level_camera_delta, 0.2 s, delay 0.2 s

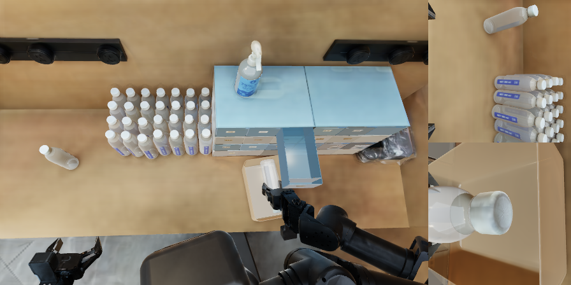R 265 911 159, -9 81 58, -99 0 -16, 52. L -377 816 -19, -3 58 81, 100 1 3, 107. Camera 1029, 4 94 34, 100 -4 0

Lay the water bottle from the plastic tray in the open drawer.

R499498500500500500488
